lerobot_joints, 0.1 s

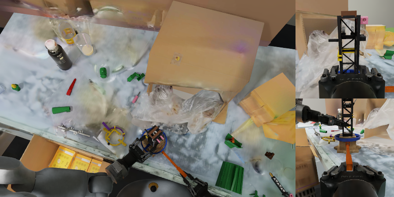R joints -126 64 28 106 7 31 -25, 187 -126 39, 73 63 -25, 65 -76 -2, 16. L joints 8 -33 101 -119 -42 -28 -39, 336 4 122, 63 -74 -25, -76 -65 -1, 54. Camera 151 36 1158, 34 -1 -94, -4 -100 0
{"right_j1.pos": -126.0, "right_j2.pos": 64.2, "right_j3.pos": 28.3, "right_j4.pos": 106.3, "right_j5.pos": 7.1, "right_j6.pos": 31.2, "right_j7.pos": -24.7, "right_grip.pos": 16, "left_j1.pos": 7.9, "left_j2.pos": -33.3, "left_j3.pos": 101.2, "left_j4.pos": -118.9, "left_j5.pos": -41.5, "left_j6.pos": -27.9, "left_j7.pos": -39.1, "left_grip.pos": 53}

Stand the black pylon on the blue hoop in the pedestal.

{"right_j1.pos": -126.0, "right_j2.pos": 64.2, "right_j3.pos": 28.3, "right_j4.pos": 106.3, "right_j5.pos": 7.1, "right_j6.pos": 31.2, "right_j7.pos": -24.7, "right_grip.pos": 0, "left_j1.pos": 7.8, "left_j2.pos": -27.3, "left_j3.pos": 104.1, "left_j4.pos": -122.0, "left_j5.pos": -37.7, "left_j6.pos": -29.0, "left_j7.pos": -38.0, "left_grip.pos": 53}
